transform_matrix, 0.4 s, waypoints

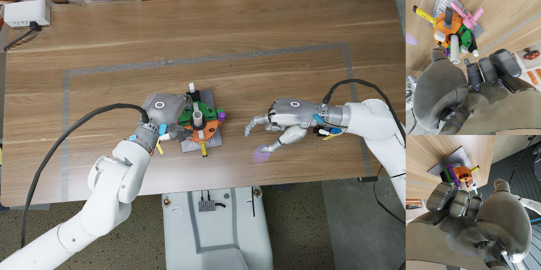R 423 -123 209, -39 62 -68, -80 -59 -7, 45, tips -59 -133 237, -57 -188 236, -27 -142 136, -6 -143 132, 16 -145 128. L 504 54 196, -3 -24 -97, 100 -4 -2, 57, tips -55 136 229, -54 204 229, -21 153 128, -1 156 123, 20 157 118. Camera 347 29 888, 16 -2 -99, -11 -99 0
right matrix: 0.447 -0.804 -0.393 0.423 -0.518 -0.591 0.619 -0.123 -0.729 -0.073 -0.680 0.209; gripper: 0.045; thumb: -0.059 -0.133 0.237; index: -0.057 -0.188 0.236; middle: -0.027 -0.142 0.136; ring: -0.006 -0.143 0.132; little: 0.016 -0.145 0.128
left matrix: 0.032 0.999 -0.029 0.504 0.970 -0.038 -0.239 0.054 -0.240 -0.020 -0.970 0.196; gripper: 0.057; thumb: -0.055 0.136 0.229; index: -0.054 0.204 0.229; middle: -0.021 0.153 0.128; ring: -0.001 0.156 0.123; little: 0.020 0.157 0.118

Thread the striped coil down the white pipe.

right matrix: 0.446 -0.805 -0.391 0.423 -0.519 -0.589 0.620 -0.123 -0.729 -0.074 -0.680 0.209; gripper: 0.048
left matrix: 0.031 0.999 -0.013 0.497 0.971 -0.033 -0.236 0.101 -0.237 -0.006 -0.972 0.206; gripper: 0.060
